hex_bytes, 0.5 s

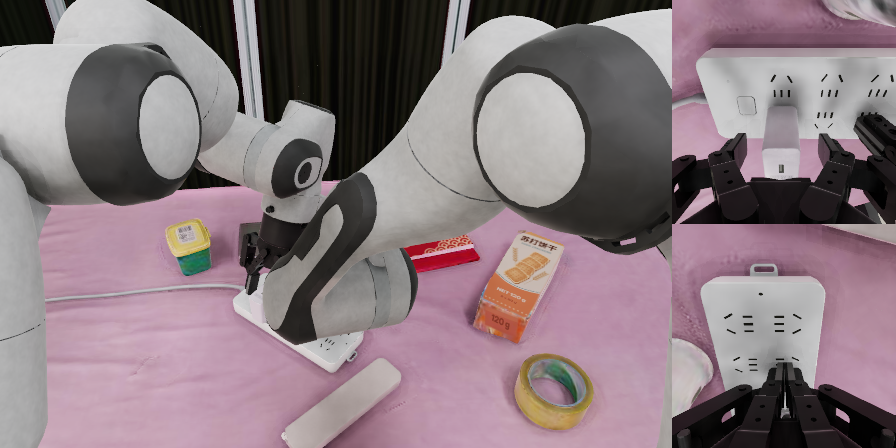R -49 702 576, -25 95 18, -60 0 -80, 1. L -118 689 623, -25 91 -33, 80 0 -60, 64. Camera 753, 0 65 76, 100 0 0

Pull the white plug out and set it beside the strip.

800800800800800800FFF7FB7F98048008008004CB
